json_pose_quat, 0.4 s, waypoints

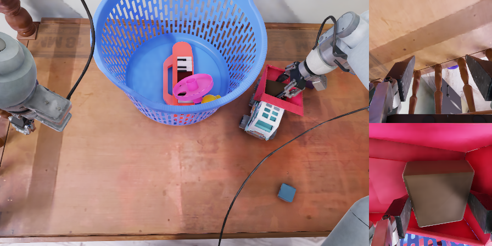R 550 -336 92, -3 37 -93, -96 23 12, 61. L 389 306 259, 17 24 -96, -91 41 -6, 59. Camera 144 2 865, 35 -5 -93, -1 -100 5
{"right": {"position": [0.550, -0.336, 0.092], "rotation": [0.102, -0.599, 0.779, 0.157], "gripper": 0.061}, "left": {"position": [0.389, 0.306, 0.259], "rotation": [0.137, -0.540, 0.829, 0.056], "gripper": 0.059}}

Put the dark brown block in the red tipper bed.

{"right": {"position": [0.550, -0.336, 0.089], "rotation": [0.102, -0.600, 0.778, 0.157], "gripper": 0.020}, "left": {"rotation": [0.138, -0.539, 0.829, 0.056], "gripper": 0.060}}
